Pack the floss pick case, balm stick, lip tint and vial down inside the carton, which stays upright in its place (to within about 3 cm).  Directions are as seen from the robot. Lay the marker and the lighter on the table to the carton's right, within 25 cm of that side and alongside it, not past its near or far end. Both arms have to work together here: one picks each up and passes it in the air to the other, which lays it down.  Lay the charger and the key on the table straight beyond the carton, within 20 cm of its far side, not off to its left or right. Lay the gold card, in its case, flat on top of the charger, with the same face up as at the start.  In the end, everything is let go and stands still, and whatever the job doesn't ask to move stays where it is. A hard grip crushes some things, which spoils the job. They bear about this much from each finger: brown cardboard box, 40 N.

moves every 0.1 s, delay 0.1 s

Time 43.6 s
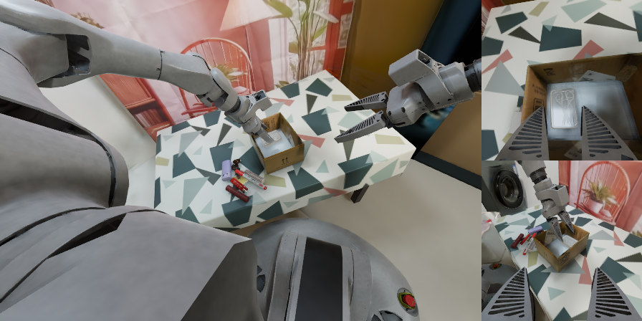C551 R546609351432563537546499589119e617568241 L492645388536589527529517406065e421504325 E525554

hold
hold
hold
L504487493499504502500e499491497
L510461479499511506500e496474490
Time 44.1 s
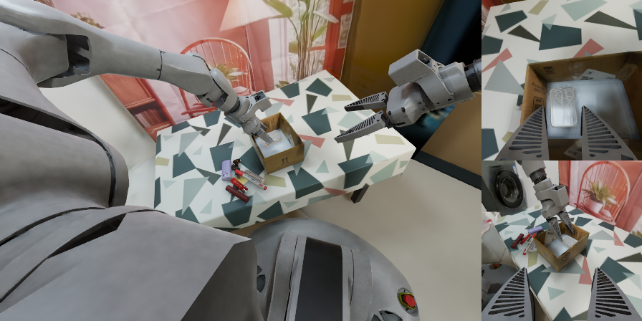C551 R546609351432563537546499589119e617568241 L492645387535590526528516405065e420502325 E525554

L511437472501517509500e492461483
L505442480502514508500e492466483
L502468494502506503500e495482490
L501489500
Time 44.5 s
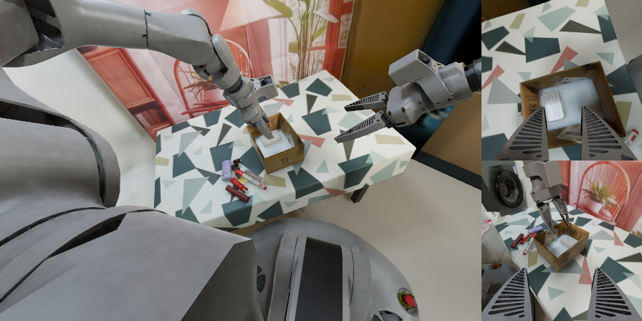C551 R546609351432563537546499589119e617568241 L494627378529594520509518402065e419492320 E525554

L501498500
L502499500
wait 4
L507501484499506503500e506497502
L516505446497522510500e520490505
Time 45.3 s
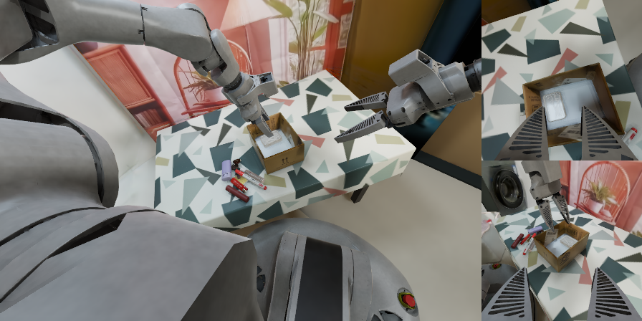C551 R546609351432563537546499589119e617568241 L495626377529594520507518402065e420490320 E525554

L516509406495539519500e536483508
L502510390494547524500e545481509
L485508403496543524500e544484506
L481505438498529517500e532490503
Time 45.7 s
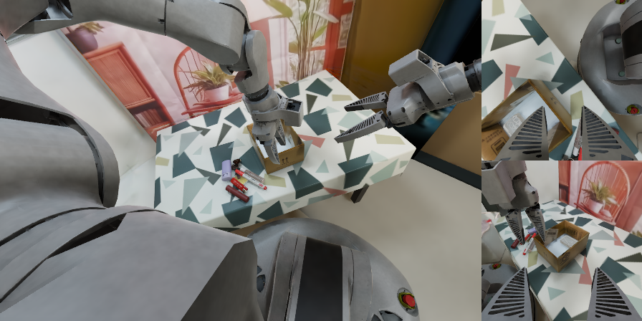C551 R546609351432563537546499589119e617568241 L499628343511599502455507411065e430485322 E525554

L489502474500513508500e516496501
L496500495500503503500
hold
hold
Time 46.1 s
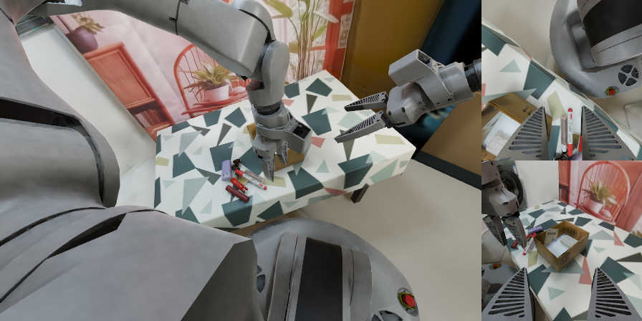C551 R546609351432563537546499589119e617568241 L496629332500600500439500421065e437483323 E525554

hold
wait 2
L493512505e495509503
L475539511501500499500e484528510
L457562507e474543512
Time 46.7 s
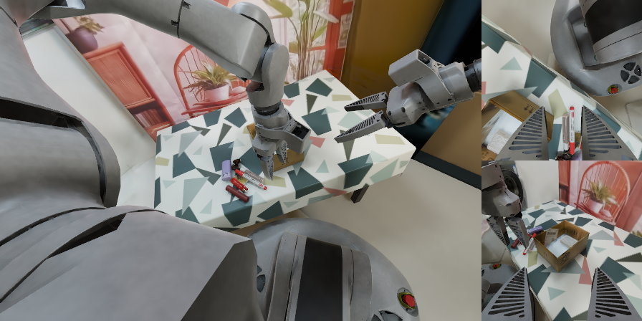C551 R546609351432563537546499589119e617568241 L493632335499600501438501421065e436485324 E525554

L463554497e477538509
L483527493e488520504
L498507497
L503501500
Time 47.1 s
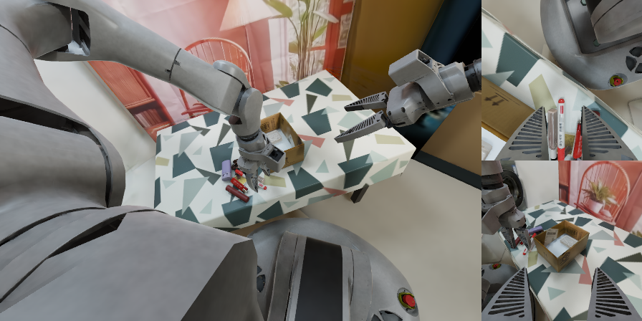C551 R546609351432563537546499589119e617568241 L481649335500600501439500421065e430496327 E525554

L502500500
L502500500
L503500500
hold
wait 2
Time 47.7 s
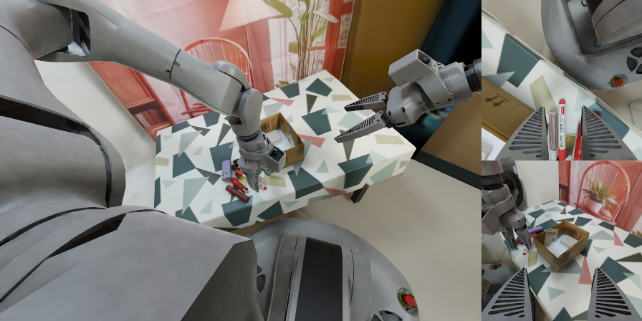C551 R546609351432563537546499589119e617568241 L482649335500600501439501421065e430497327 E525554

hold
L500501500500500501495
L500502500500500501495
L500504499499501501490
L501506500499502501490
L502510499499502500490
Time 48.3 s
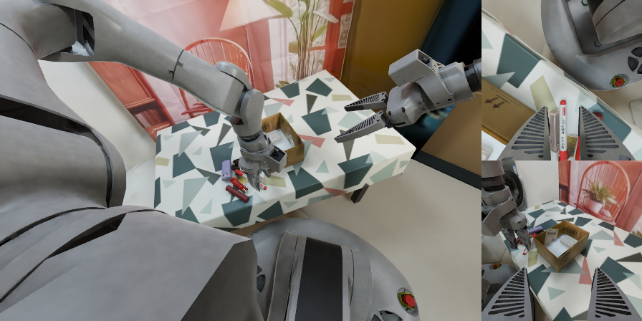C551 R546609351432563537546499589119e617568241 L482650335500600500438500421052e431497327 E525554

L500513499500501500490
L499514499500500500490
L499509500500500501491
L500508500500501501495
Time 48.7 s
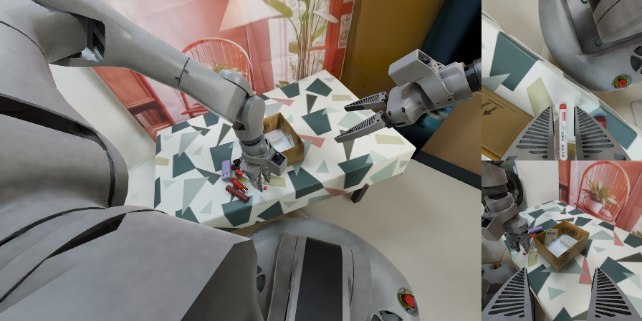C551 R546609351432563537546499589119e617568241 L482654335500600500437500422036e432500329 E525554

L500509500
L500506500
L501505500
L501505501
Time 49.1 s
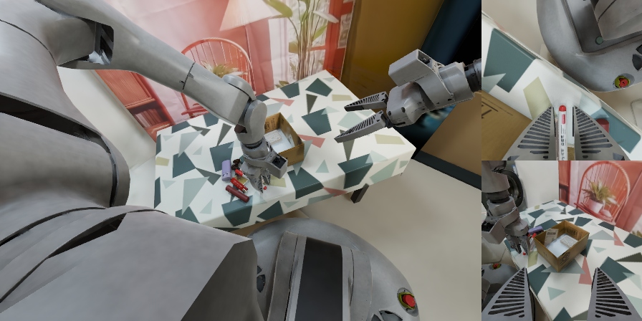C551 R546609351432563537546499589119e617568241 L482657335499600500437499422033e434502330 E525554

L501504501500500500495
L501501500500500500495
L501500500500500500490
L501500500500500500490
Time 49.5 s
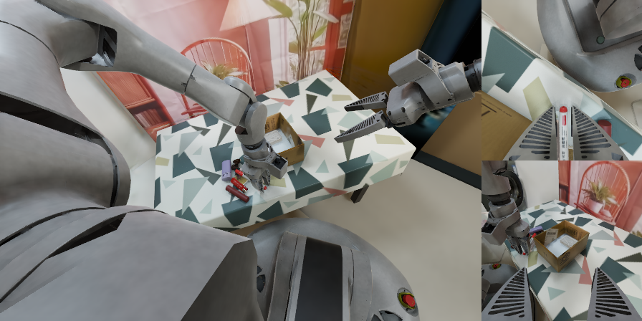C551 R546609351432563537546499589119e617568241 L482658335499600500437499422026e434503330 E525554

L500500500500500500490
L500500500500500500491
L500500500500500500493
L500500500500500500493
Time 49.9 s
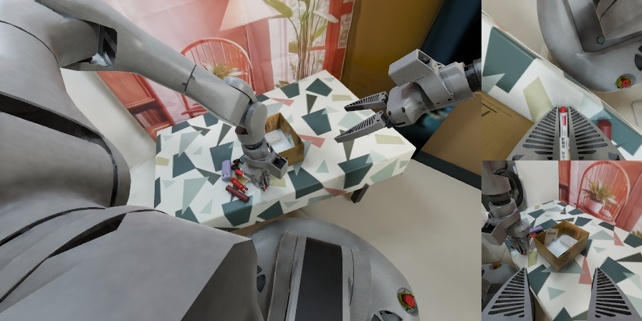C551 R546609351432563537546499589119e617568241 L482658335499600500437499422014e434503330 E525554

L500500500500500500495
L500500500500500500495
L500494500500500500505
L500488500
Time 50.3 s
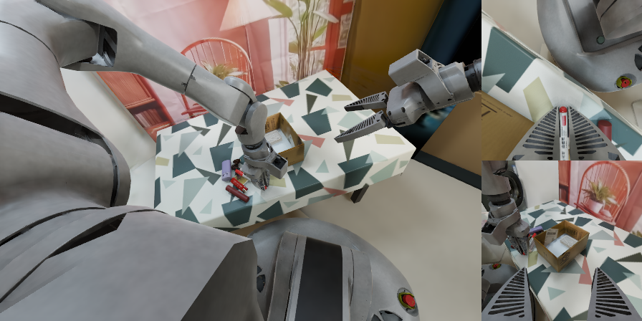C551 R546609351432563537546499589119e617568241 L483658335499600500437499422014e434503330 E525554

L500484499
L498483498
L497483499
L497489500
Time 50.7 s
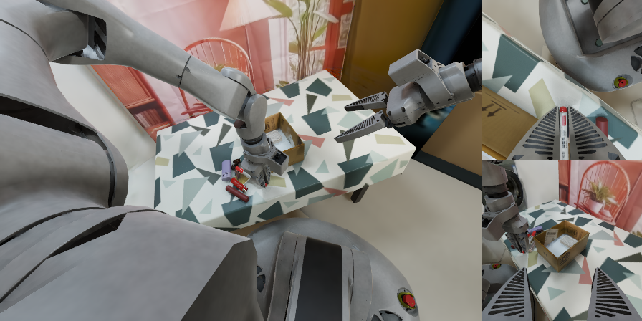C551 R546609351432563537546499589119e617568241 L483652335500600500437500423014e433499329 E525554

L497496500
L496499498
L496499498
L496500499
L496500499
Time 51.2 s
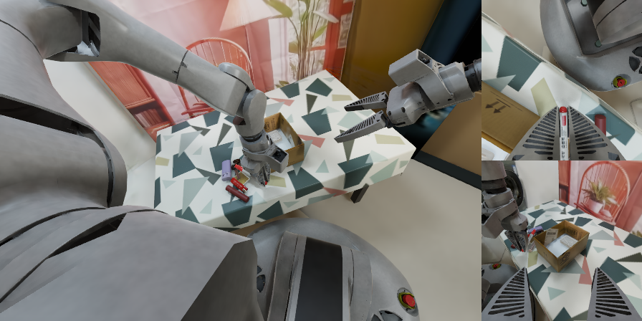C551 R546609351432563537546499589119e617568241 L483651335500600500437500422014e432498328 E525554

L498500499
hold
hold
hold
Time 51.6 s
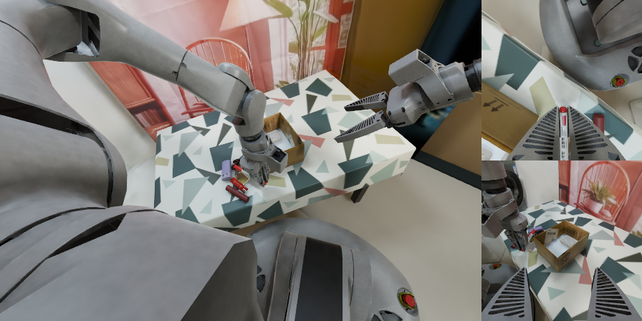C551 R546609351432563537546499589119e617568241 L483651335499600500437499422014e431497328 E525554

hold
L498494501500501500500e495496497
L494481503500504499500e485486490
L490465506501508499500e474475481
L490452506501510498500e466470474
L489450504501511498500e464472470
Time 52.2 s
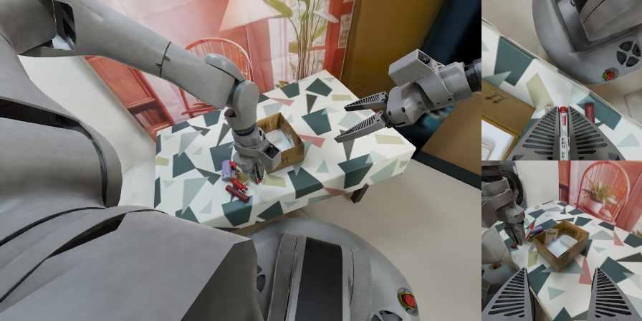C551 R546609351432563537546499589119e617568241 L477642334498600498432498427014e426492323 E525554

L492456504502511499500e468479472
L497470504502508499500e479488481
L500486502501503499500e490495491
L502495502
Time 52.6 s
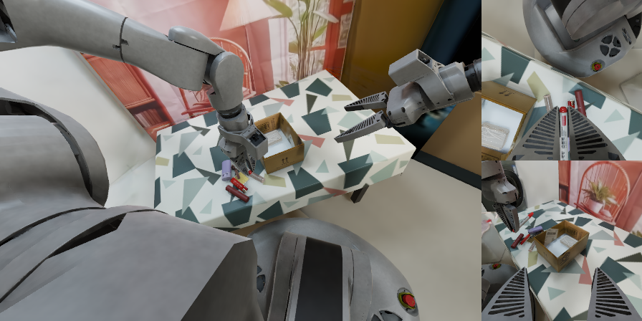C551 R546609351432563537546499589119e617568241 L473629335498600499424498435014e416485315 E525554

L502499501
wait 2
L503500504501502499500e499501499
L510500514504504496500e498502499
L520500527508506493500e496504500
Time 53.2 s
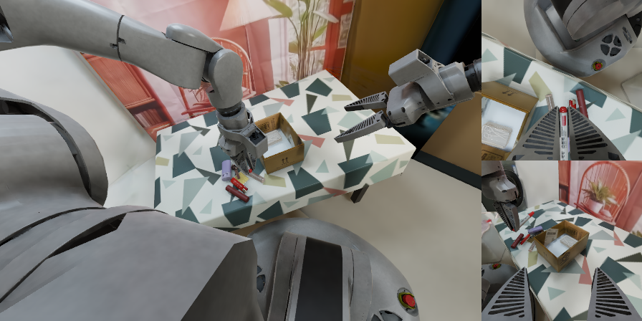C551 R546609351432563537546499589119e617568241 L474628336499600501423500436014e415485314 E525554

L529499541512508490500e495507501
L537496548514511488500e495509501
L543493551516514486500e494511501
L547488550517516485500e493512501
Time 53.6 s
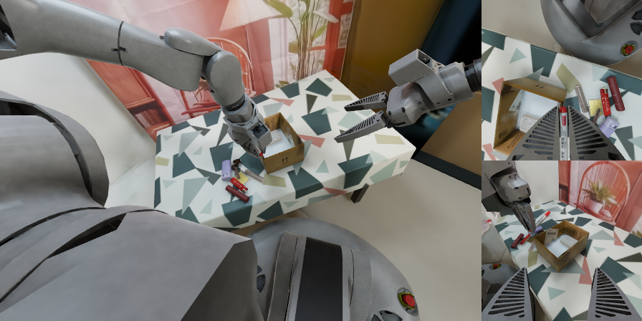C551 R546609351432563537546499589119e617568241 L487626353514597518417522449014e413488314 E525554

L546485545517518485500e492513501
L545483538517520486500e491514500
L541483529517521487500e491515500
L537484518516522489500e491515499
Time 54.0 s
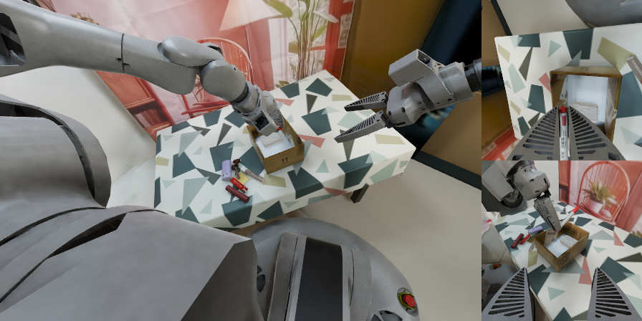C551 R546609351432563537546499589119e617568241 L505619372540585535414548482014e410492314 E525554

L529489506514523491500e490515499
L522495495512523493500e490515498
L513502487509522495500e491515498
L505509481507521497500e492514497
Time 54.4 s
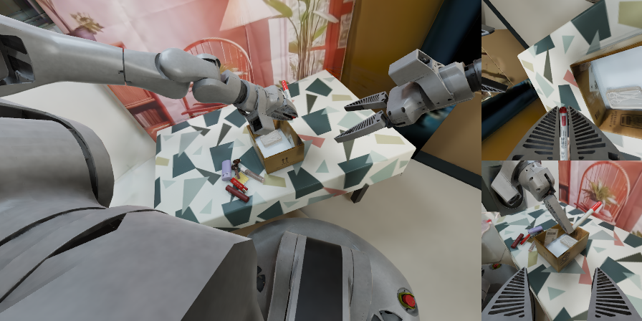C551 R546609351432563537546499589119e617568241 L517614374561571534421557521014e406498313 E525554

L497514479506519499500e492512497
L492517477504517501500e493511497
L488519477502514502500e494509497
L487517480500512502500e495508498
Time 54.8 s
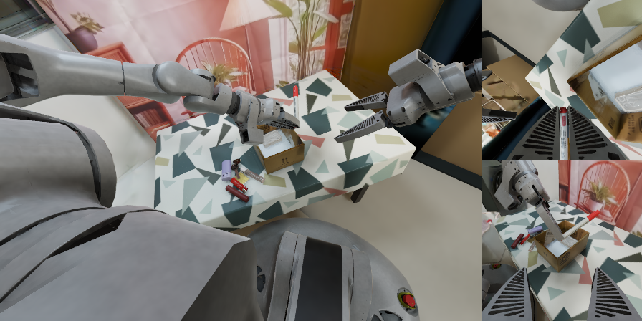C551 R546609351432563537546499589119e617568241 L517619366569568523430555546014e404502312 E525554

L488514484500509501500e496506498
L492510490500505501500e498504499
L496505495e499502499
L499501499
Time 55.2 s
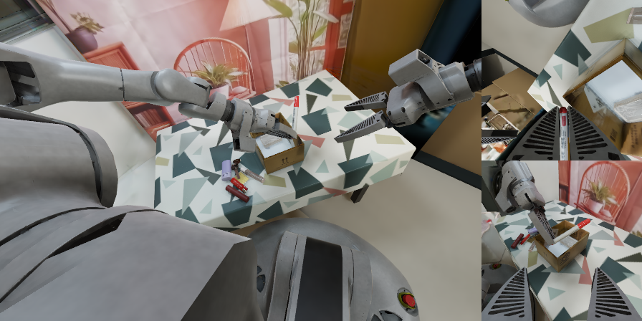C551 R546609351432563537546499589119e617568241 L514623361570570516434554553014e402504312 E525554

L499501499
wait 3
L500501500501502501500e502498502
L501500500504508503500e509493506
L503499499508516506500e519485513
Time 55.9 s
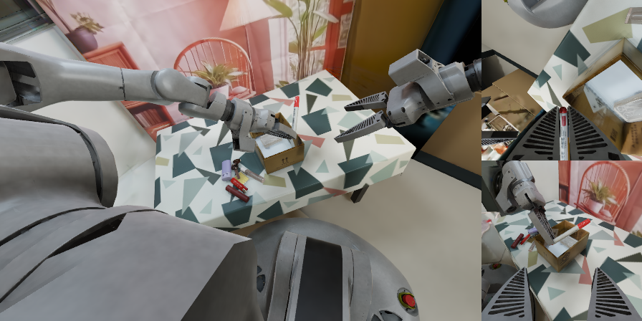C551 R546609351432563537546499589119e617568241 L513623360570570515435552556014e404503312 E525554

L505500499511524509500e531478518
L505502497513531513500e542473522
L503505495514536517500e552472522
L502506495513539520500e561472520
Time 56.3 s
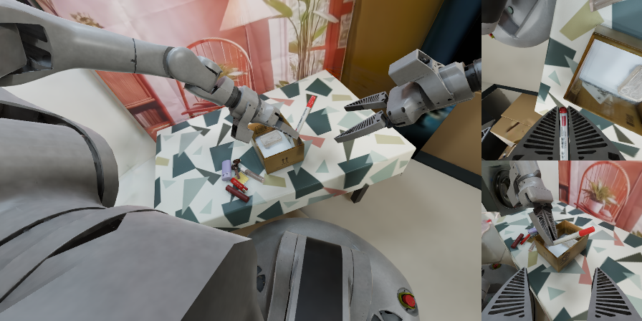C551 R546609351432563537546499589119e617568241 L515623360563578503455533583014e416495319 E525554

L500507497513540522500e568474516
L499506499512540524500e573478510
L501501503512538524500e574482504
L505498507512534524500e572487498
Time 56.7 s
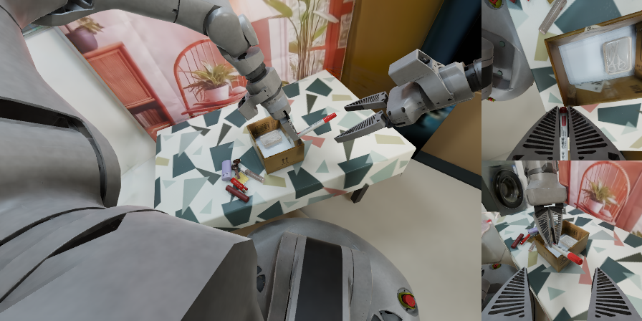C551 R546609351432563537546499589119e617568241 L515624360534594491501510600014e441486325 E525554

L509494507511529522500e567492493
L513492506510524519500e559496490
L515491505509519516500e549498488
L514492503507514512500e538500489
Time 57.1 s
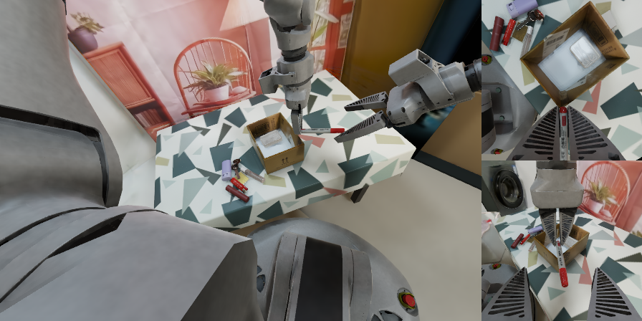C551 R546609351432563537546499589119e617568241 L518621364503600498537501593014e464482323 E525554

L509496501504509507500e523501493
L504499499502504503500e510500497
L502500499
hold
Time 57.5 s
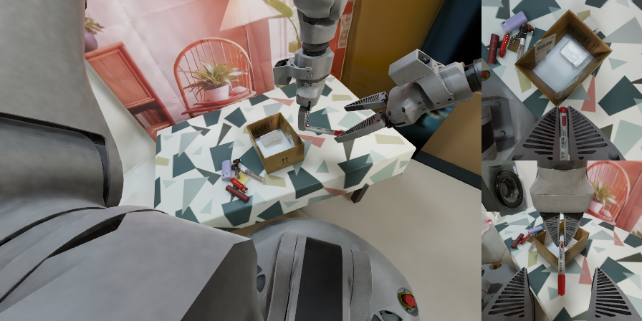C551 R546609351432563537546499589119e617568241 L521619364494600503546500589014e473483321 E525554

hold
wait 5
R489510506e494505507
R468528517e482515519
R460532520499500499500e478518523
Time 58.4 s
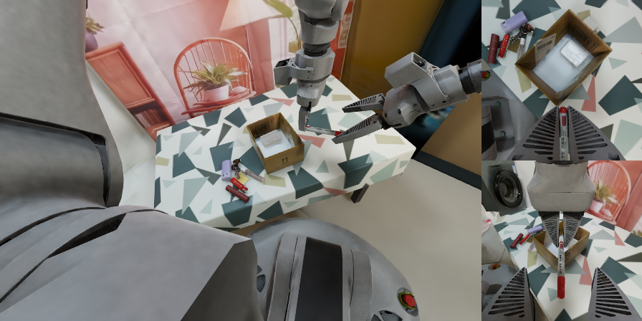C551 R543613353432563537547499588119e616569242 L521619364494600503546500589014e474483321 E525554

R474515512e486510516
R492501505
R501500502
R501500502
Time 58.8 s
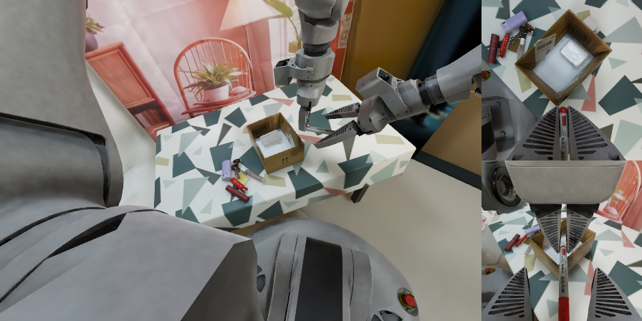C551 R534618356432564536546500589119e611573247 L521619364494600503547500589014e474483321 E525554

R501500502
hold
hold
R501501501500500500495
R501501502500500500495
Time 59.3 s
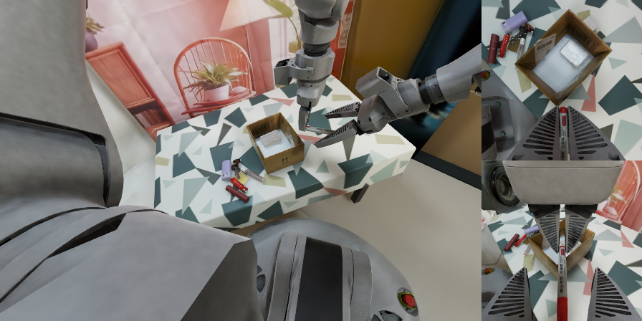C551 R535618357432564536547499588118e611573248 L521619364494600503547500589014e474483321 E525554

R500500501500500500490
R499498500501499500490
R499499499501499501490
R499499499500499501490
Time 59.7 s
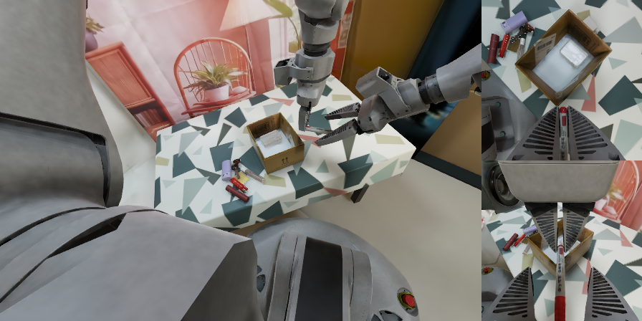C551 R535619357432564537547499588104e611573248 L521619364494600503547500589014e474483321 E525554

R500500499499500500490
R499500499500500500490
R499499500500500500490
R500499500500500500490
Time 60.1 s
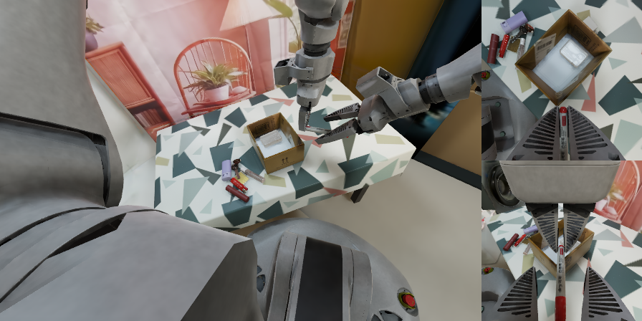C551 R535619357432564536547499589088e611573248 L521619364494600503547500589014e474483321 E525554

R500500500500500500490
R500500500500500500490
R500500500500500500490
R500500500500500500490
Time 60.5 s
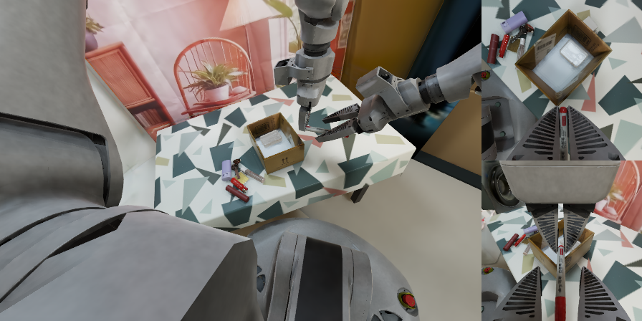C551 R535619357432564536546499589071e611573248 L521619364494600503547500589014e474483321 E525554

R500500500500500500490
R500500500500500500490
R500500500500500500490
R500500500500500500490
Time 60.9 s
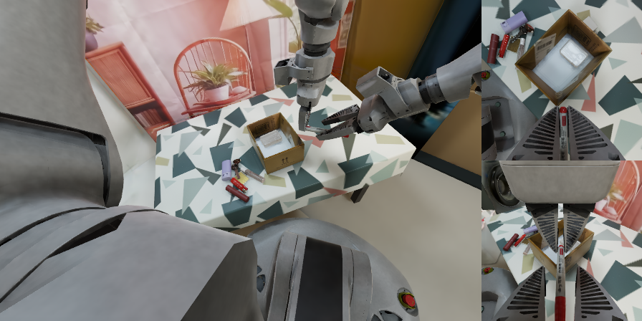C551 R535619357432564536547499589055e611573248 L521619364494600503547500589014e474483321 E525554

R499500500500500500490
R499500499500500500490
R500500500500500500490
R500500500500500500490
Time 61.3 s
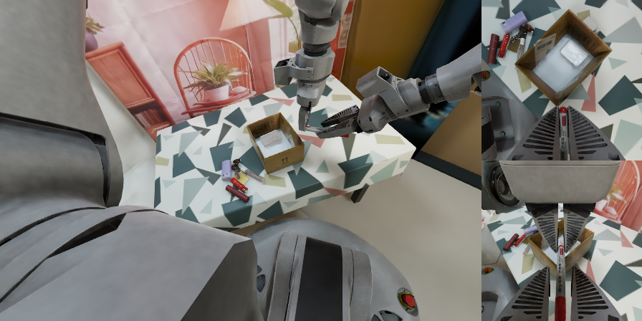C551 R535619357432564536546499589039e611573248 L521619364494600503547500589014e474483321 E525554

R500500500500500500490
R500500500500500500490
R500500500500500500490
R500500499500500500490
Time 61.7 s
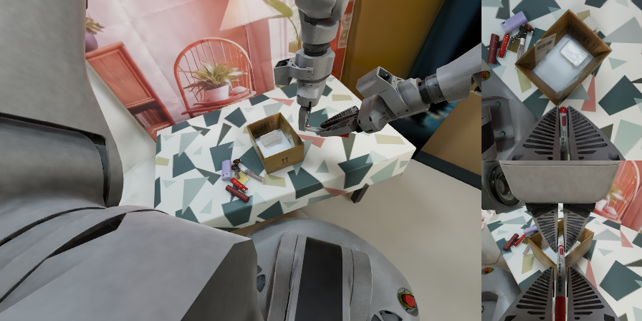C551 R535619357432564536547499589023e611573248 L521619364494600503547500589014e474483321 E525554

R500500500500500500490
R500499500500500500492
R500500500500500500493
R500500500500500500495
